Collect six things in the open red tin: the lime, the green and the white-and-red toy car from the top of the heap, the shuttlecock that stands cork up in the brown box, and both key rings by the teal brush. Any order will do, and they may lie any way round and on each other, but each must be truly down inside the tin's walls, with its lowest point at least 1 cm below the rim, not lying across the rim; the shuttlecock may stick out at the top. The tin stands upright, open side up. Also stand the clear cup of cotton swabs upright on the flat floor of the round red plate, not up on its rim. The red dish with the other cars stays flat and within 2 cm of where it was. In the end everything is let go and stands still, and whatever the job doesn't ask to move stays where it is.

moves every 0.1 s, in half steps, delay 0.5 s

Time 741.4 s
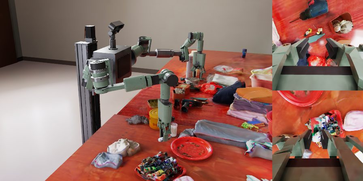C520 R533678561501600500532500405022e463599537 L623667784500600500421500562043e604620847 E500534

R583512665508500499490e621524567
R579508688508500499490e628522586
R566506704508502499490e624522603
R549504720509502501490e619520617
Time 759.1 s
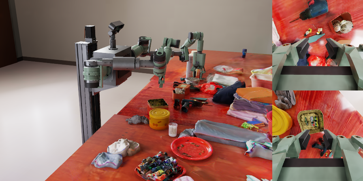C520 R543661718496597526498474597034e531605625 L623667784500600500421500562043e604620847 E500534

R529548387490562508500e482522425
R522550385490562508500e478520425
R517550383490562508500e474520426
R510546388490560506500e473518433
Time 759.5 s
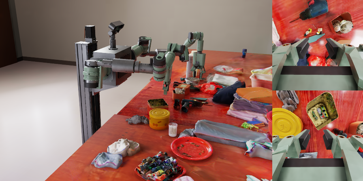C520 R552668700500598521538481590034e530608612 L623667784500600500421500562043e604620847 E500534

R504544393490556506500e472516438
R499542397489552505500e471514440
R496534411491546504500e473512449
R493530425493538503500e476510456
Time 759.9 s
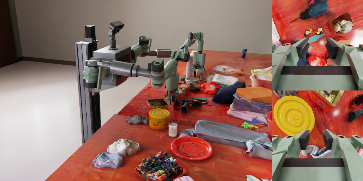C520 R559680673501599512581492558034e525613595 L623667784500600500421500562043e604620847 E500534

R492524438494532502500e479508463
R494518455496522502500e483506474
R496510474498512501500e490504487
R498504490e496502495
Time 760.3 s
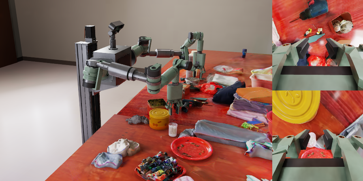C520 R559688653501600505597498526034e520616584 L623667784500600500421500562043e604620847 E500534

hold
hold
hold
hold
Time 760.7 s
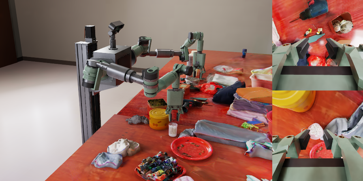C520 R557693641500600501600500504034e516617577 L623667784500600500421500562043e604620847 E500534

R500500500500500500540
R500500500500500500540
R500500500500500500531
R500500500500500500513
hold
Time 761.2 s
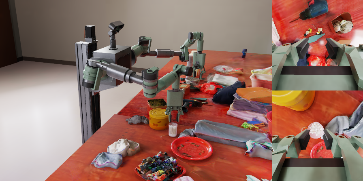C520 R557693641500600501600500504034e516618576 L623667784500600500421500562043e604620847 E500534

hold
hold
hold
hold
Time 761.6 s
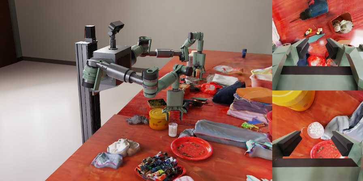C520 R557693641500600501600500504073e516618576 L623667784500600500421500562043e604620847 E500534

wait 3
R498526501e500510500
R494576500e495530498
R491584499e493536499
R494542500e498518501
R496510502
hold
hold
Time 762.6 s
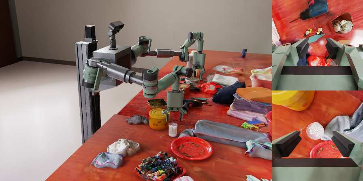C520 R557700640500600501600500503074e515619576 L623667784500600500421500562043e604620847 E500534

hold
R500500500500500500460
R500500500500500500460
R500500500500500500460
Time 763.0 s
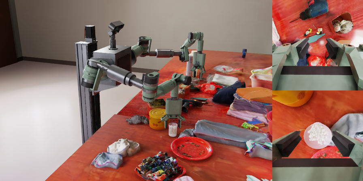C520 R556706640499600501600501503074e514623575 L623667784500600500421500562043e604620847 E500534

R500500500500500500460
R502500499498500501460
R500500500500500500460
hold
hold
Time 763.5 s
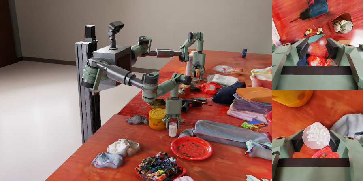C520 R556706640500600501600500503051e514623575 L623667784500600500421500562043e604620847 E500534

hold
hold
R502472499e503484501
R502416499e507454501
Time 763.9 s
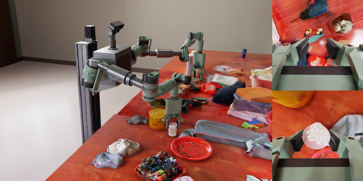C520 R556706641500600501600500504051e515622576 L623667784500600500421500562043e604620847 E500534

R500406500e507448501
R500454500e503474503
R500490500
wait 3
R508502493e500498500
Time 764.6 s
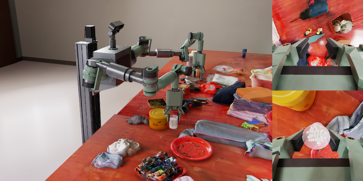C520 R557692641500600501600500504051e515615576 L623667784500600500421500562043e604620847 E500534

R525504470e495498493
R546506442e489496485
R561508417e485494480
R567508395e484494476
R564510377e481492473
R554510372e481492473
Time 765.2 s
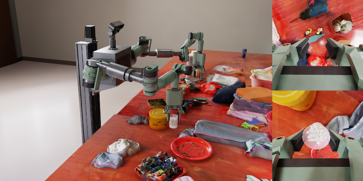C520 R558692638500600501600500505051e515615574 L623667784500600500421500562043e604620847 E500534

R541508384e483494479
R528506404e487496484
R514504440e492496490
R504502479e497498497
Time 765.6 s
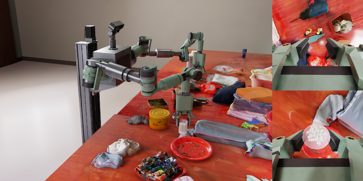C520 R572693617500600501600500505051e511613570 L623667784500600500421500562043e604620847 E500534

hold
hold
hold
hold
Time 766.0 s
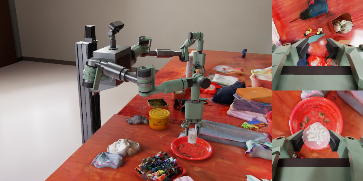C520 R579695598500600501600500504051e508612566 L623667784500600500421500562043e604620847 E500534

R500520500e501510502
R500558500e501528502
R498566501e501532502
R498534501e501516502
R500508500
hold
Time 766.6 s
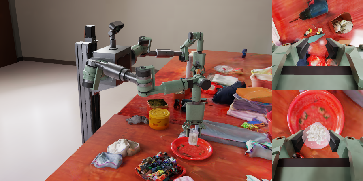C520 R579695595500600501600500503051e508613565 L623667784500600500421500562043e604620847 E500534

hold
hold
R500500500498500501525
R500500500498500501525
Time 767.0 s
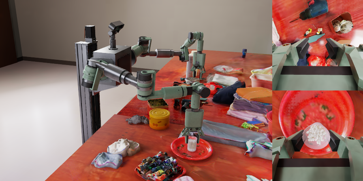C520 R578705596500600501600500503051e508617566 L623667784500600500421500562043e604620847 E500534

R500500500500500500524
R499500498500500500511
hold
hold
hold
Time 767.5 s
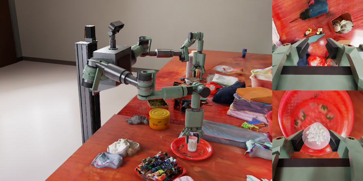C520 R579705596500600500600500504065e508617566 L623667784500600500421500562043e604620847 E500534

hold
hold
hold
hold
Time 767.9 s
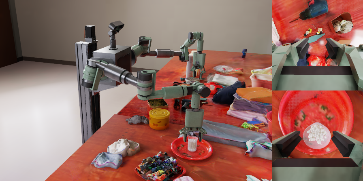C520 R579705596500600500600500504074e508614566 L623667784500600500421500562043e604620847 E500534

hold
R502454499e500478500
R502366499e502438499
R501348502e501430502
R501424502e500464500
R502482499
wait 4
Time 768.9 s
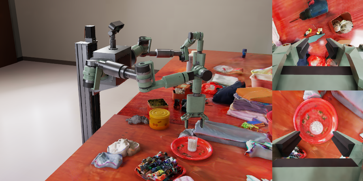C520 R579683596500600500600500504074e509607566 L623667784500600500421500562043e604620847 E500534

L504522488500504500500e501506497
L516572461498514501500e501522487
L528626441498526501500e501538476
L531662438501532502500e501546470
L526654453502530499500e499542472
L515604472501520497500e498530484
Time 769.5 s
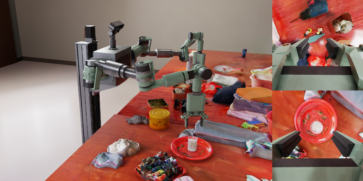C520 R579682596500600500600500504074e509606566 L623668783500600500422500563043e604622846 E500534

L503544492502508499500e499514492
L500508500
hold
hold
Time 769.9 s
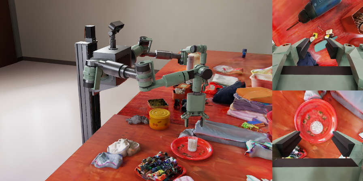C520 R579682596500600500600500504074e509606567 L630698772500600500438500578043e604627843 E500534

hold
L499526498e499504503
L500578500500498500500e494514507
L499586503e493516509
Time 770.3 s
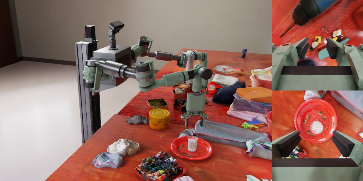C520 R579682596500600500600500504074e509606566 L630704770500600500441500580043e604631841 E500534

L497544503e496508506
L499510503
hold
hold
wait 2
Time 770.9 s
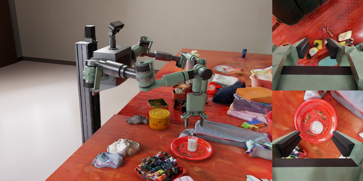C520 R579682596500600500600500504074e509606566 L629717770500600500441500580043e603633841 E500534

L500500500500498500460
L500500500500498500460
L500500500500500500469
L500500500500500500479
L500500500500500500479
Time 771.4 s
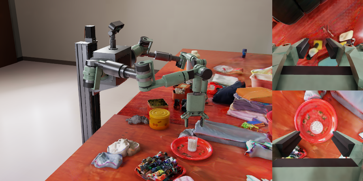C520 R579682596500600500600500504074e509606566 L629717770500600500440500580043e603633842 E500534

L500502500500500500479
hold
hold
hold
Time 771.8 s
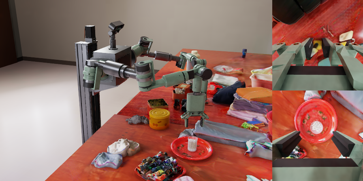C520 R579682596500600500600500504074e509606566 L629717770500600500440500580022e603631841 E500534

hold
L505450496e507480495
L510344494500498500490e518434486
L503268497e521400483
L493308503e513416488
L497414499e505460496
L500484500
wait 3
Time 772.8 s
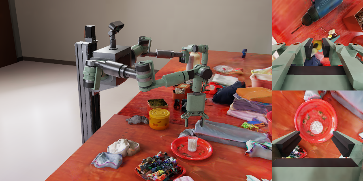C520 R579682596500600500600500504074e509606567 L630684770500600500439500579022e606620839 E500534

L488502486500510500490e502502488
L454506445501536502490e507510458
L408510401501566502490e512518417
L360512367500594504490e510524380
L324514357500612504490e501528353
L295510367499624503490e488528337
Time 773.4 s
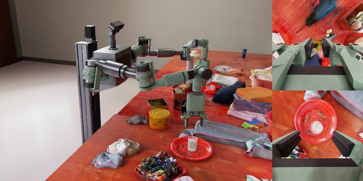C520 R579682596500600500600500504074e509606567 L630677770500600500440500580022e607616837 E500534

L281506390498630501490e472528330
L284502419497628499490e458526336
L302502448497616499490e446522351
L334500472497600499490e445516380
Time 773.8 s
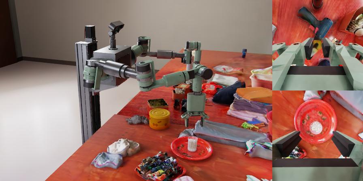C520 R580682597500600500600500504074e509606567 L607680749498600501492499600022e607620820 E500534

L374498486497576499490e452512407
L428498497497544499490e467508446
L474500500500516500490e488502481
L496500500
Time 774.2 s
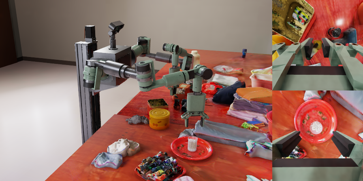C520 R580682597500600500600500504074e509606567 L562681728499600501577500564022e601625787 E500534

hold
hold
hold
L500532496e501516508
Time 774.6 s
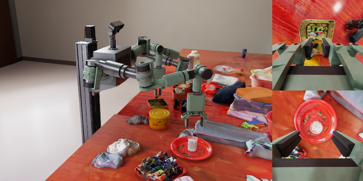C520 R579682597500600500600500504074e509606567 L538681725499600500598501520022e593628769 E500534

L500602489500496500490e501548523
L500650494e500570537
L497628503e498560533
L497556503e499526513
L498512501
hold
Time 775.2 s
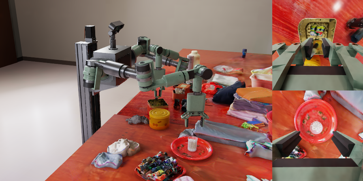C520 R579682597500600500600500504074e509606567 L539687724500600500598500521022e593630769 E500534

hold
hold
L500500500500500500540
L500500500500500500540
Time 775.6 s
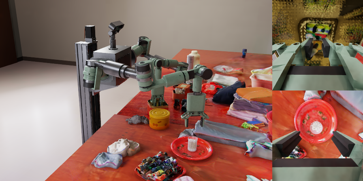C520 R579682597500600500600500504074e509606567 L538706724500600501597500522022e592639774 E500534

L500502500500500500538
L500502500500500500519
L500500500500500500505
hold
hold
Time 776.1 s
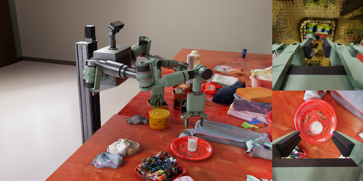C520 R579682597500600500600500504074e509606567 L538706724500600501597500522035e592639774 E500534

hold
hold
hold
hold
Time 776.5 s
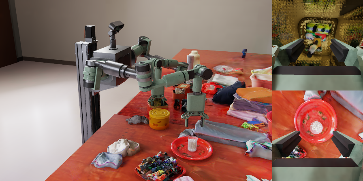C520 R579682597500600500600500504074e509606567 L538706724500600500597500522063e593636773 E500534

hold
L504460494e502478488
L507370486500496500500e503426464
L499308492500498500500e498390447
L489340500498504501500e494408457
L494428502e494458481
L500486500
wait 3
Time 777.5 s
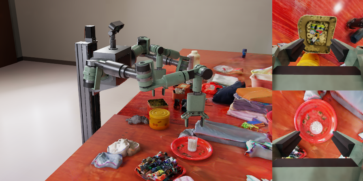C520 R580682597500600500600500504074e509606567 L539675722499600500597501523063e593625768 E500534

L504502500500496500500e501500504
L521504504500484500500e512500519
L544506508501466502500e525500540
L566508514501450502500e533500560
L583510523501436502500e540500577
L597512532502426504500e543500595
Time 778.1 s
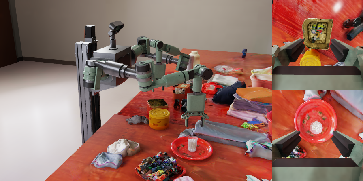C520 R580682597500600500600500504074e509606567 L539673723499600500597501524063e594621768 E500534

L612514543502416504500e541500613
L620516557502408504500e537498623
L625518570503404501500e530496632
L626518583503402501500e519492637
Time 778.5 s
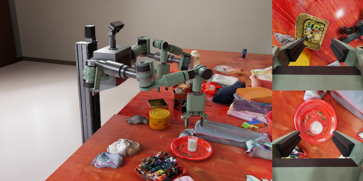C520 R579682597500600500600500504074e509606567 L551675726498600500583501556063e599621779 E500534

L623516595503402501500e510490641
L618516605504402498500e499488636
L609512609504408498500e490486629
L596510608502416499500e482486620
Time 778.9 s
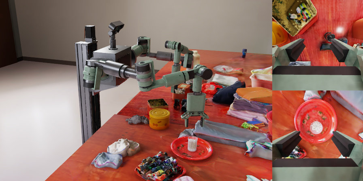C520 R579682597500600500600500504074e509606567 L576678737496600499528502596063e606620803 E500534

L582508607503422497500e477484609
L568506600503432497500e475484592
L554502584501446497500e476486574
L536502563501460497500e481490553
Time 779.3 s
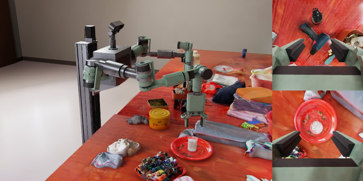C520 R579682597500600500600500504074e509606567 L598681755497600499464500593063e607618828 E500534

L519502537502478499500e489494531
L508502514500492500500e496498510
hold
hold
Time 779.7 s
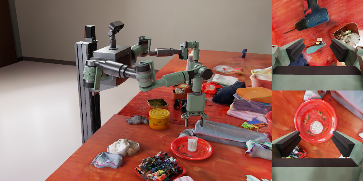C520 R579682597500600500600500504074e509606567 L616683778500600499417500556063e603615850 E500534

hold
hold
L501540497e499516503
L502618499e492544507
